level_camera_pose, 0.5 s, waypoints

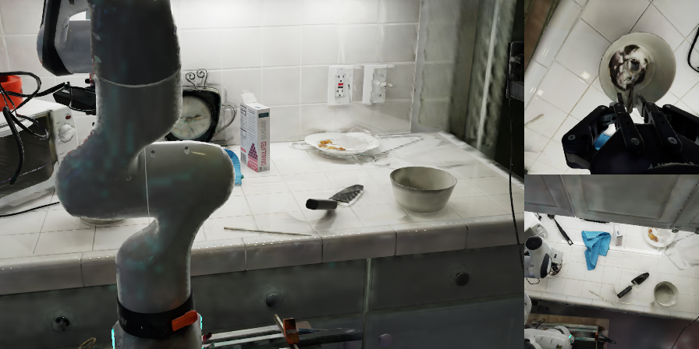R -307 457 1228, -1 100 1, -75 -1 66, 27. Camera 572, 0 36 93, 100 1 0
R423614557499600501425499566027

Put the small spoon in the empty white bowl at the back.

R418618558500600500437500578027
